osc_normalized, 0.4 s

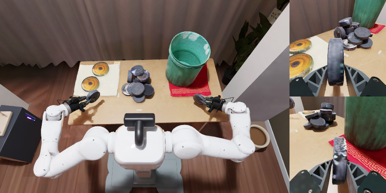R 380 -429 118, 56 70 -45, 78 -62 1, 20. L 376 380 158, 66 -61 -43, -68 -73 -2, 25. Camera -191 -34 1238, 47 1 -88, 0 -100 -2

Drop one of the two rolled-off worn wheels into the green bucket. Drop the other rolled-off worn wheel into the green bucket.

[0.014, 0.017, 0.133, 0.046, -0.038, -0.043, 1.00, 0.095, -0.264, 0.224, -0.031, -0.036, -0.020, 1.00]
